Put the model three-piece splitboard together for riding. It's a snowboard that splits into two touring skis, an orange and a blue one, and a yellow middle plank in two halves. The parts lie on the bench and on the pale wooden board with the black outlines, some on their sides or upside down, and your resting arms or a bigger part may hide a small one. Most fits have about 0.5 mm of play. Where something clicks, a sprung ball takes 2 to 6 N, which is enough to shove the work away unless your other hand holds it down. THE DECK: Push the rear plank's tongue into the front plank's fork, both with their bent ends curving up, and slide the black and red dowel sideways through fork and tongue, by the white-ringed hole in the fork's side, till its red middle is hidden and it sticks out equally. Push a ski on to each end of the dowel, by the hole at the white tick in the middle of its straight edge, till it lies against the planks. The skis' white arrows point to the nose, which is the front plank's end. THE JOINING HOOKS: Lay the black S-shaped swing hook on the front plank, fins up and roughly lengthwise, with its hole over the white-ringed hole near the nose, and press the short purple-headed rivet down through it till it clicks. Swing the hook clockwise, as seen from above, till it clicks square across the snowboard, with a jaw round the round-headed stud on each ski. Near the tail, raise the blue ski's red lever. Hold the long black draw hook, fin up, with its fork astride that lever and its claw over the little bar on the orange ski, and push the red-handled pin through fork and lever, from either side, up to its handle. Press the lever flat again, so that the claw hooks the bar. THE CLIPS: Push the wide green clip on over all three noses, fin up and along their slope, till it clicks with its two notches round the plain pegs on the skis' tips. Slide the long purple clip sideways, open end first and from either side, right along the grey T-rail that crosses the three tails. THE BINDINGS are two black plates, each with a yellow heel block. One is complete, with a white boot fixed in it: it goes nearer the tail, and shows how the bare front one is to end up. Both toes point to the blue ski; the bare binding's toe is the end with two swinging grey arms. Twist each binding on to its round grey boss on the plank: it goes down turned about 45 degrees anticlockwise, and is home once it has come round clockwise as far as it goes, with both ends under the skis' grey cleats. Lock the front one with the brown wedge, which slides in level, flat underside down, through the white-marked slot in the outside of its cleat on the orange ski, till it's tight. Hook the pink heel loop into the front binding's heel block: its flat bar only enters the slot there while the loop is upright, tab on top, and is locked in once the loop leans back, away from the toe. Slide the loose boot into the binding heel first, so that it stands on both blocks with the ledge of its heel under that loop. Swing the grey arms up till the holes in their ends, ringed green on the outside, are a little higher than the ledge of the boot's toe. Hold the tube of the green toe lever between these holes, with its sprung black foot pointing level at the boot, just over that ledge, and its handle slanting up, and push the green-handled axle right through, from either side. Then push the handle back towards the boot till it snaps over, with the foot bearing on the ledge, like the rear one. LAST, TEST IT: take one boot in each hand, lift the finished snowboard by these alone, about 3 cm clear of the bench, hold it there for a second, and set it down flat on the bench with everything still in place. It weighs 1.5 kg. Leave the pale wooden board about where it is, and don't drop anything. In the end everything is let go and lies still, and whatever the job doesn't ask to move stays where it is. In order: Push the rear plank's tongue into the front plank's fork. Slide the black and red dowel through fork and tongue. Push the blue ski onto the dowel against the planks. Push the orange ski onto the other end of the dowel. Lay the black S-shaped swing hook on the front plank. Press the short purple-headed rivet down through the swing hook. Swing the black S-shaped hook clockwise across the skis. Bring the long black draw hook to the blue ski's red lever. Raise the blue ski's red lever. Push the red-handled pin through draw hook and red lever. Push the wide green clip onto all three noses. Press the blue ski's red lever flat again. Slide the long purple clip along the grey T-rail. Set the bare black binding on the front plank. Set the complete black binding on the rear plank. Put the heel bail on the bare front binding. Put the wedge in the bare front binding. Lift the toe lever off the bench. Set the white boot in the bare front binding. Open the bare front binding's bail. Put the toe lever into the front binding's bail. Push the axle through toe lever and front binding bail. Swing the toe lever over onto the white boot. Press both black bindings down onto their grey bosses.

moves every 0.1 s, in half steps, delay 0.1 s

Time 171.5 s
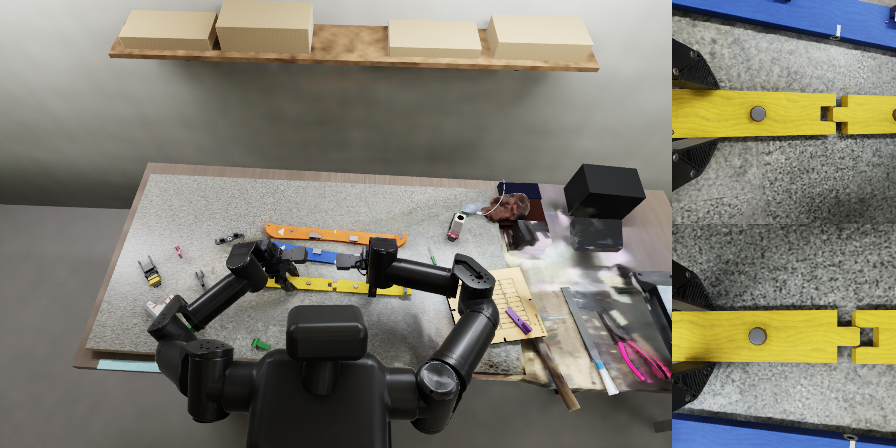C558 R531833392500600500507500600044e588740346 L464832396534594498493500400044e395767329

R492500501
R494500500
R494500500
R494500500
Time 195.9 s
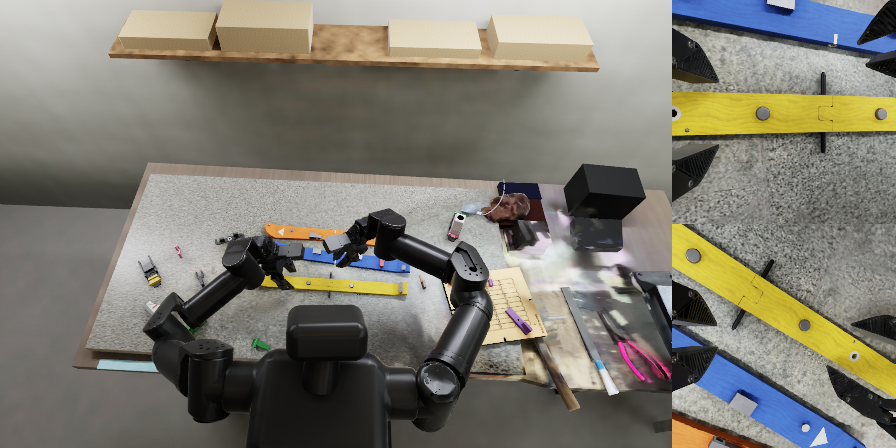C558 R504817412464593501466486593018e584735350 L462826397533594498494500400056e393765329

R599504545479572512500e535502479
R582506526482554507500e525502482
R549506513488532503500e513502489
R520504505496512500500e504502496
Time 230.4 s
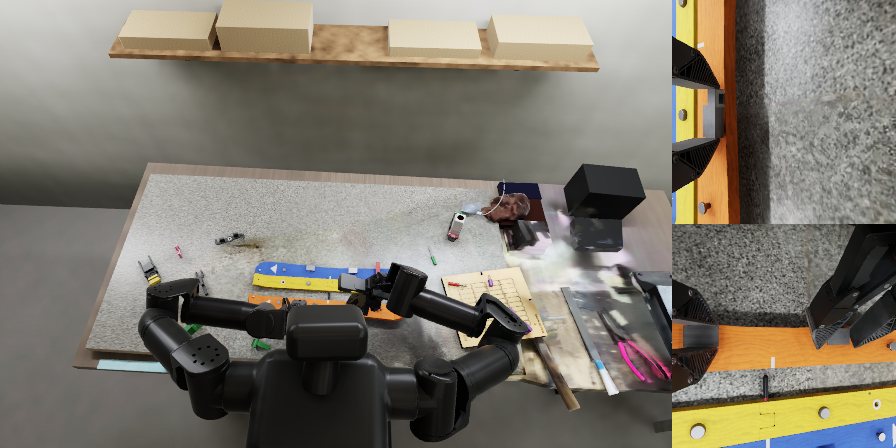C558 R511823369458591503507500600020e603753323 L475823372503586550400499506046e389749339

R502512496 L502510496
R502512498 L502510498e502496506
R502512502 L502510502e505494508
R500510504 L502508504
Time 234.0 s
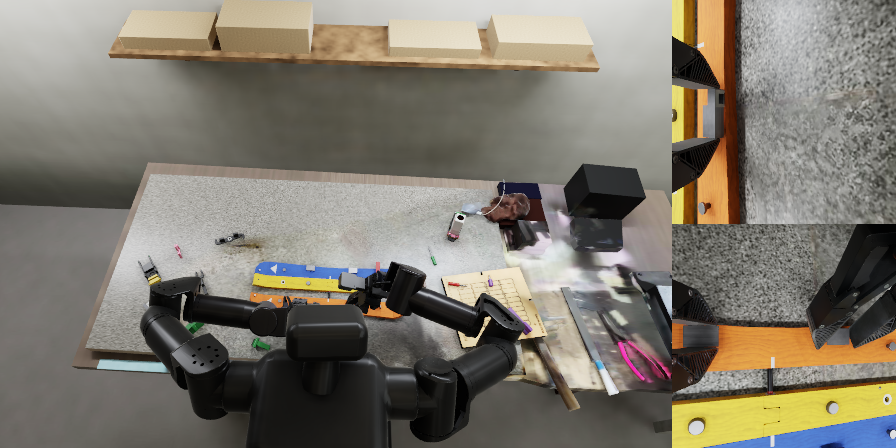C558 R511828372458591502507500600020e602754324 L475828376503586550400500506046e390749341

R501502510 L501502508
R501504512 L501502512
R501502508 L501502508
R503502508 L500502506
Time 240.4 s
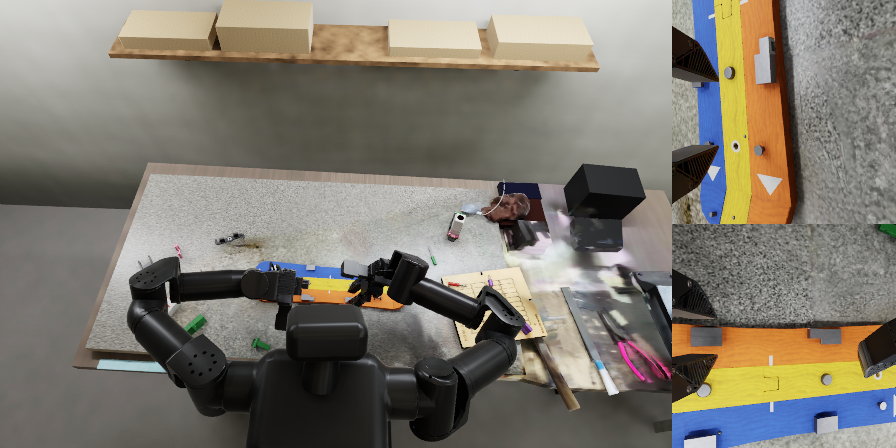C558 R513822380458591503507500600032e602751327 L462818396497588548401493508058e385735343

L449504604506492504500e506498506
L436502613506490504500e504498506
L422504612504490504500e504498506
L409502609502488502500e504498506
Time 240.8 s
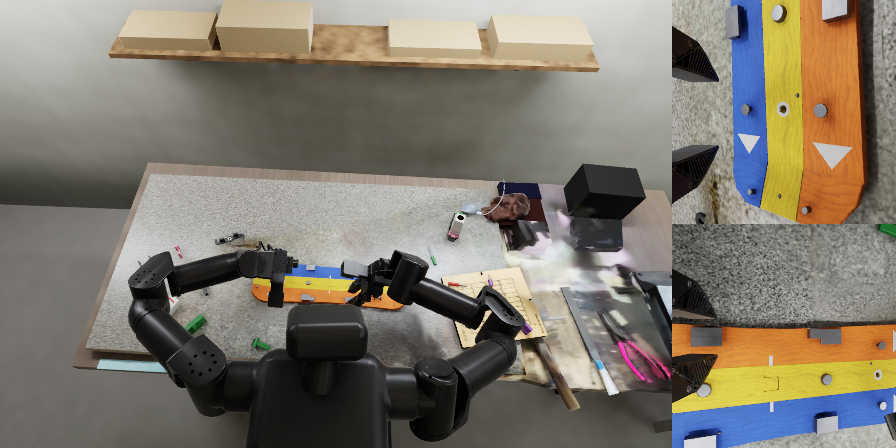C558 R513822380458591503507500600032e602751327 L449819417492586550401490503058e386735344

L395502602500486502500e504500506
L388500590498484500500e506500506
L383502575494482498500e506500506
L382502559494482496500e506498506
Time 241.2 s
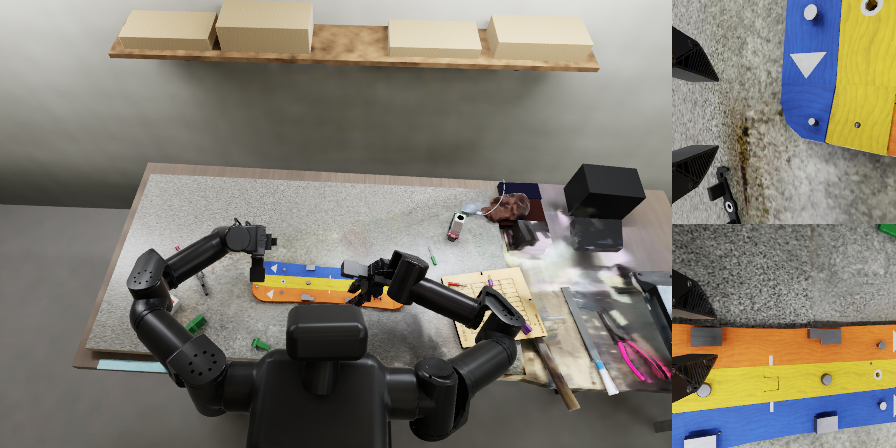C558 R513822380458591503507500600032e602751327 L427819435487587547401489493058e387734345

L387504540492482495500e504498504
L393506524489482493500e504498504
L405506513491482491500e504498504
L418506500491484489500e502500504
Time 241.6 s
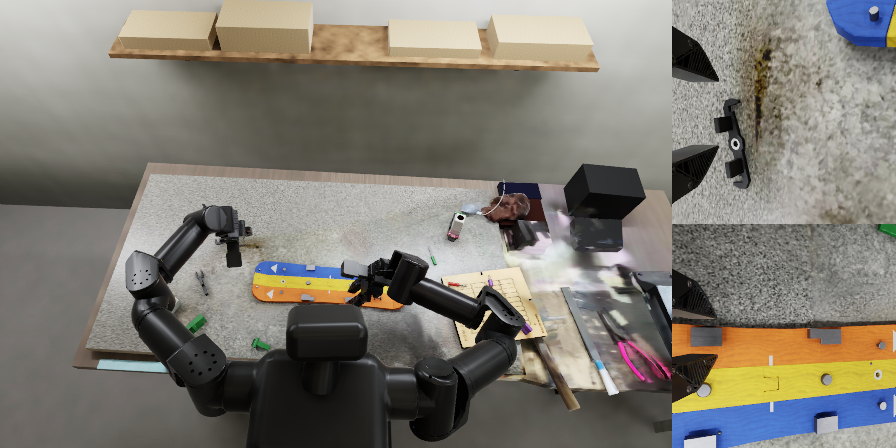C558 R513822380458591503507500600032e602751327 L407820441487590541402493483058e388734346

L431508493491486489500e504500504
L445508490491486491500e504500504
L463506491494490494500e504500504
L484502495498496496500e502500502
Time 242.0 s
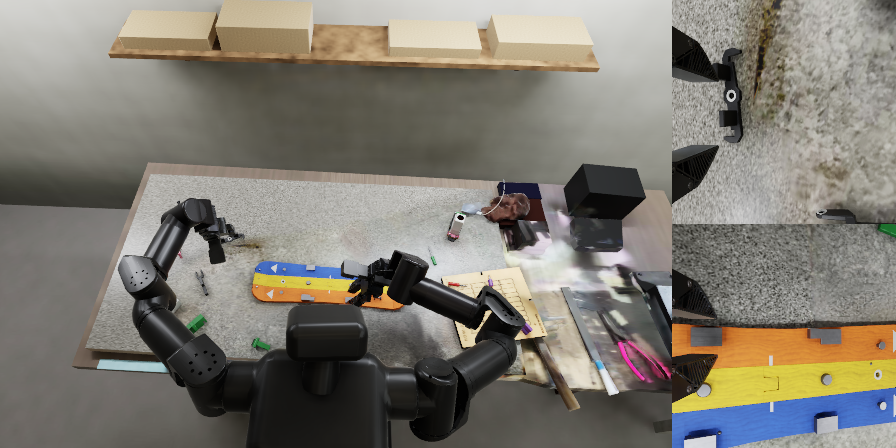C558 R513822380458591503507500600032e602751327 L394821439489594534403498474058e388734346

Le502502500
hold
hold
hold
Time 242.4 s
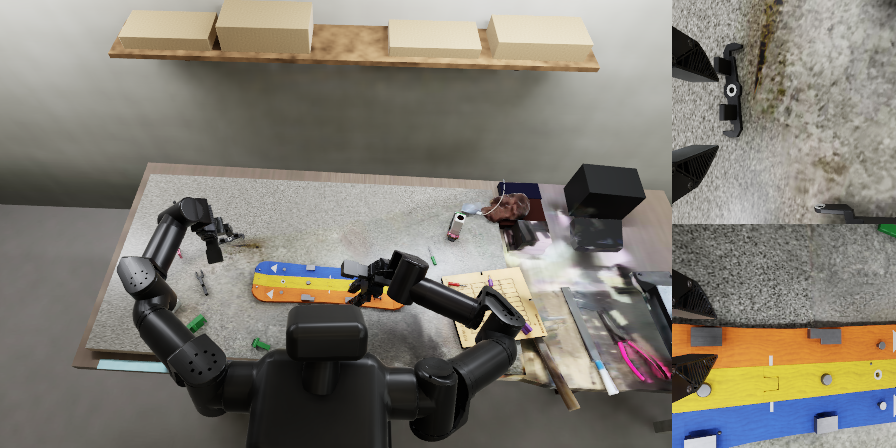C558 R513822380458591503507500600032e602751327 L393821439490594533404500473058e388734346

hold
L498512504500498500480
L499520508500498500480
L505524510500500500479
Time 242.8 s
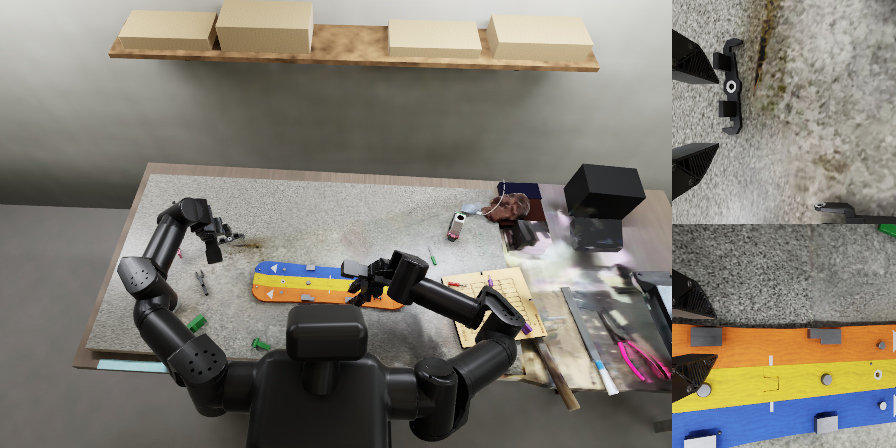C558 R513822380458591503507500600032e602751327 L392823439490594533404500472045e389734347

L505524508500502500489
L502520506500502500494
L502518504
L502518506
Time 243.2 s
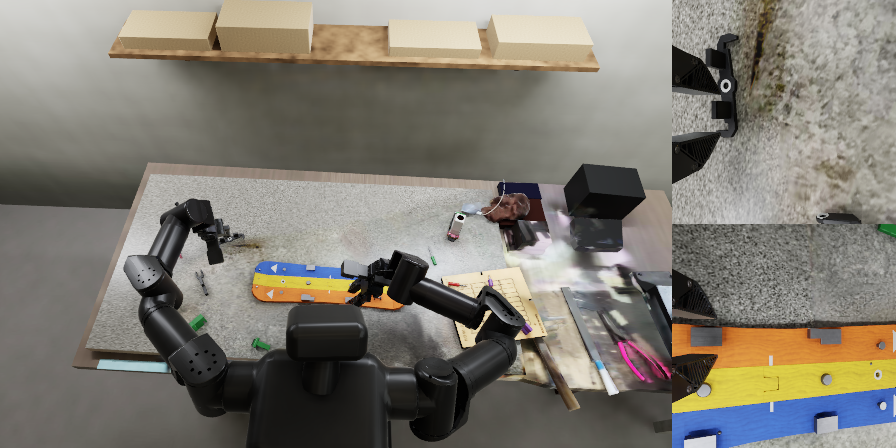C558 R513822380458591503507500600032e602751327 L392827441490594534404500473035e392735349

L502520506
L502514504
L504510504
L504508504
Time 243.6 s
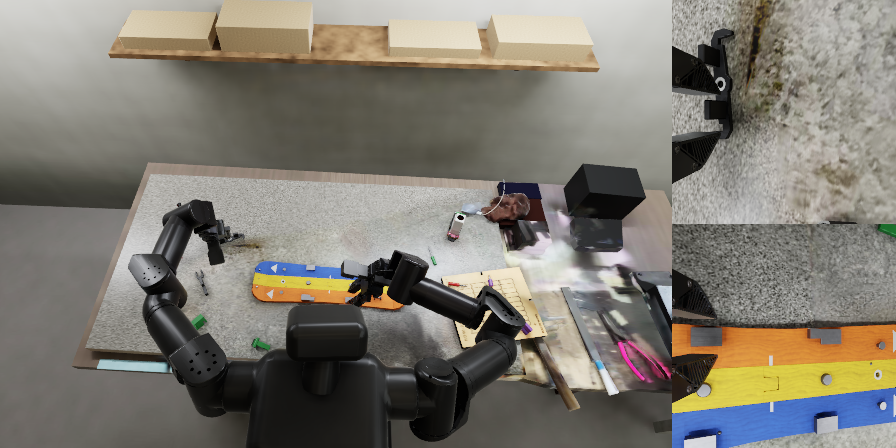C558 R513822380458591503507500600032e602751327 L391829442490594533404499473034e393736350

L504506502500500500465
L504502502500500500465
L502502500500500500475
L504502500500500500483
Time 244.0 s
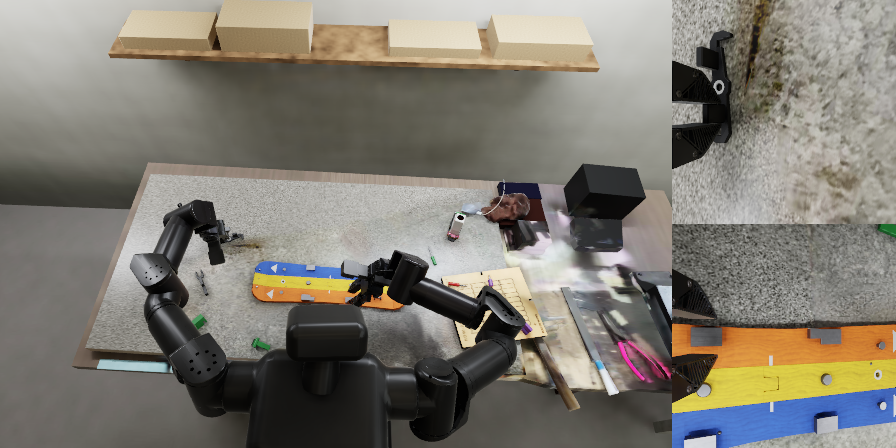C558 R513822380458591503507500600032e602751327 L391830442490594534404499473017e394736350

L502502500500500500483
L502502500498500500483
L502490500
L502478500
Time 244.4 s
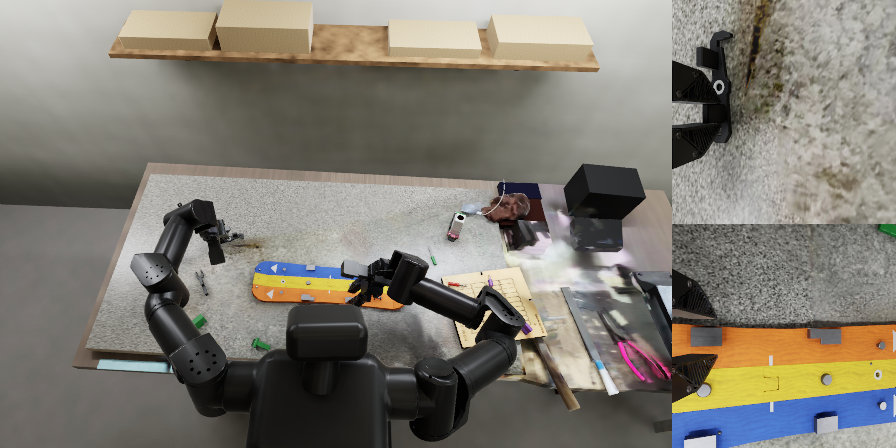C558 R513822380458591503507500600032e602751327 L391830441490594532404499472017e394736351

L502468502
L500464504
L500476504
L502490506
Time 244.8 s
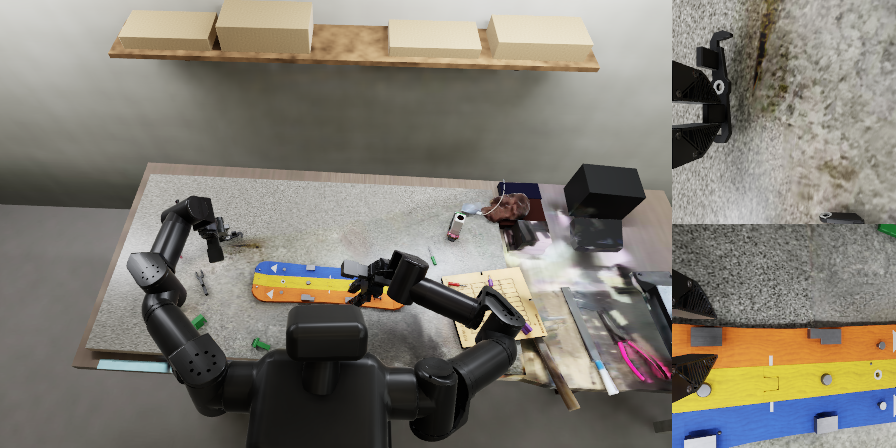C558 R513822380458591503507500600032e602751327 L392825441490594532404499472017e393734350

L502496502
L502498502
L502498502
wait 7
R502500504502498500500e504496500
R509496513506494498500e508484503
R522490527514486493500e513468507
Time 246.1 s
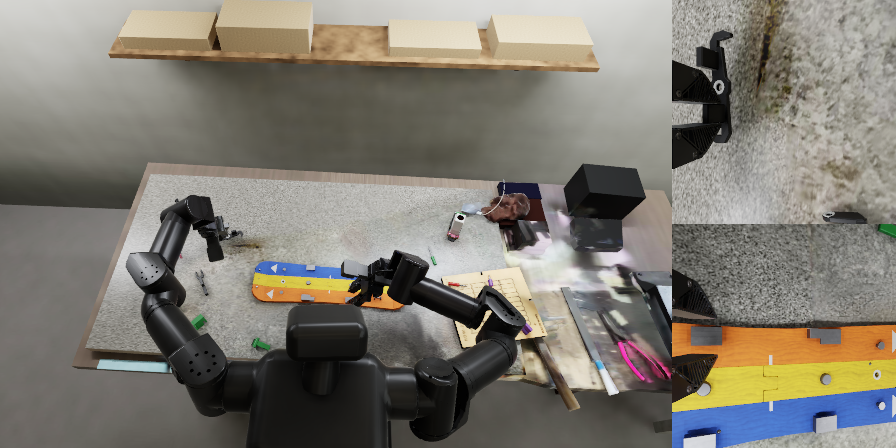C558 R513822380458591503506499600032e602750327 L392824442490594533404499472018e393734350

R537484539519480491500e521452509
R549480547523476486500e525438508
R566476551525474482500e528428506
R580472548525472480500e530420498
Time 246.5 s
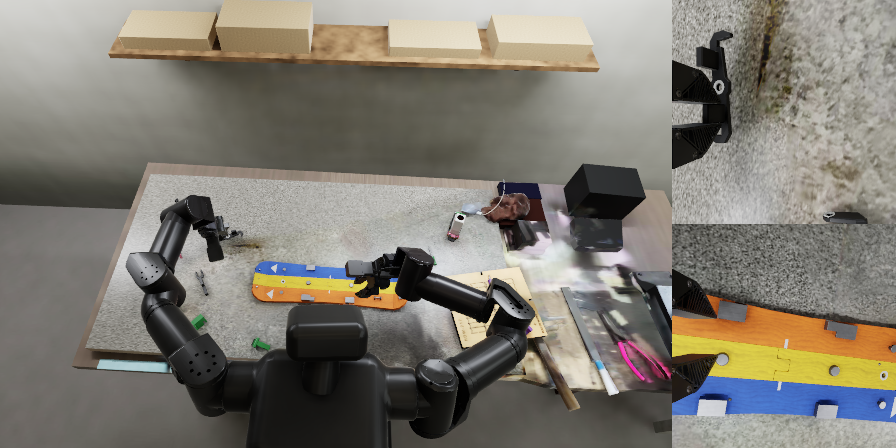C558 R520818388463592510490485598032e606740328 L392824442490594533404499472018e393734350

R595468545522470476500e533418488
R609466536520470474500e534418477
R616466526518472477500e534422466
R621468511514474477500e533430456
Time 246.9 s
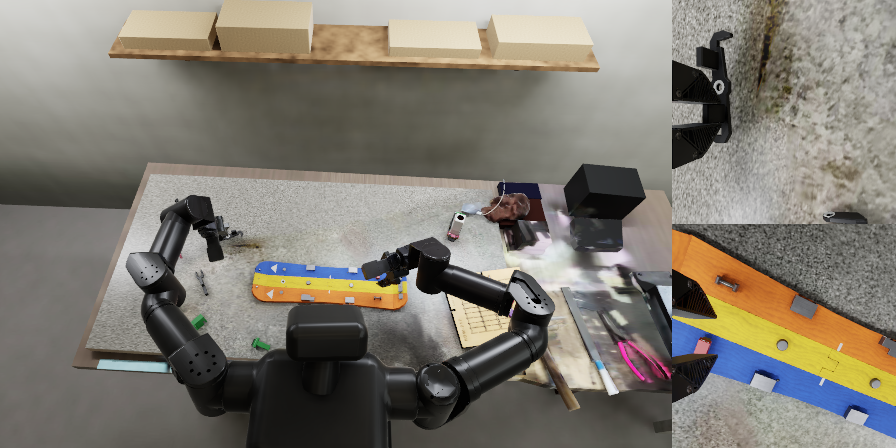C558 R538812395475595517465474590032e613725326 L392824442490594533404499472018e393734350

R620470499510476477500e531440450
R611474488507478481500e526452446
R601478479505480484500e524464444
R588484474503482486500e520476448
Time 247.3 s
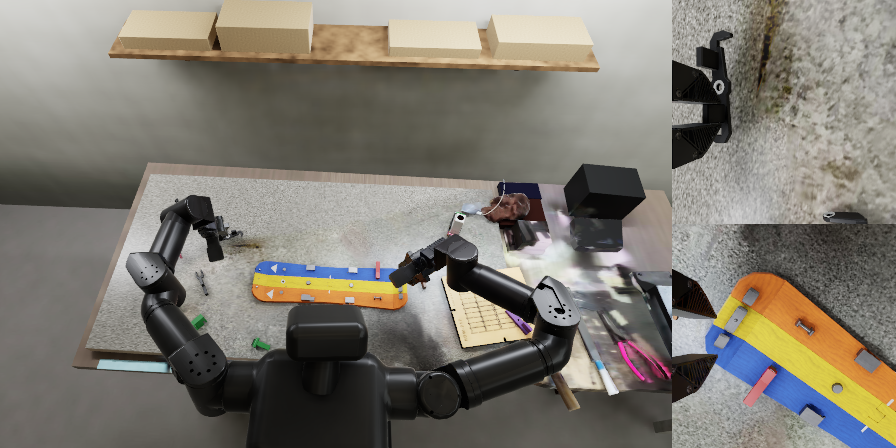C558 R561807393485597520445475580032e618714316 L392824442490594533404499472018e393734350

R570490471499486490500e515484455
R556494472500488494500e511492463
R539496479500490496500e508496471
R523498488e505500484
